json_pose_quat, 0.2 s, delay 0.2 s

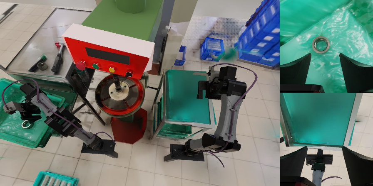R 269 -351 307, 48 0 -88, 2 -100 1, 87. L 100 710 219, -58 67 -46, 71 69 13, 69. Camera -126 21 976, 51 2 -86, 6 -100 1
{"right": {"position": [0.269, -0.351, 0.307], "rotation": [0.004, 0.969, 0.011, 0.248], "gripper": 0.087}, "left": {"position": [0.100, 0.710, 0.219], "rotation": [0.455, -0.301, -0.800, -0.251], "gripper": 0.069}}

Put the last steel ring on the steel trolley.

{"left": {"position": [0.095, 0.709, 0.217], "rotation": [0.466, -0.298, -0.796, -0.245], "gripper": 0.070}}
